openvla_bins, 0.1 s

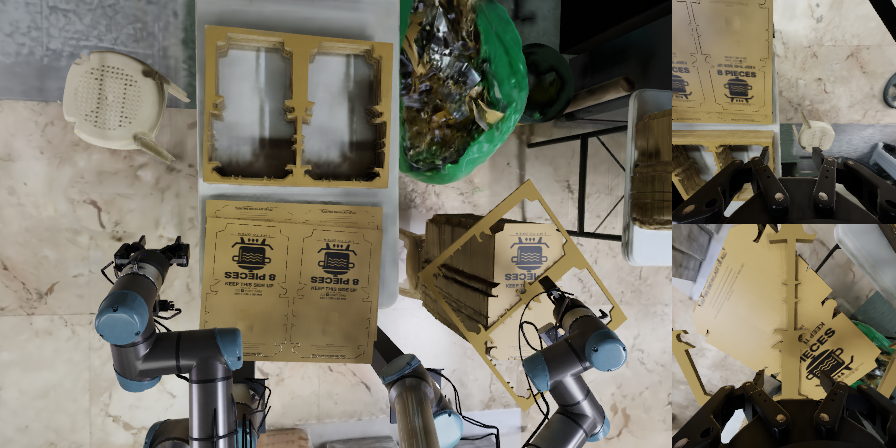R 569 181 1209, 10 -25 96, -61 -78 -13, 88. L -385 37 1013, -14 -38 91, -99 -2 -16, 70. Camera 2089, 16 5 -99

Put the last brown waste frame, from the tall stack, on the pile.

128 128 132 128 128 129 203 128 128 128 128 128 128 205
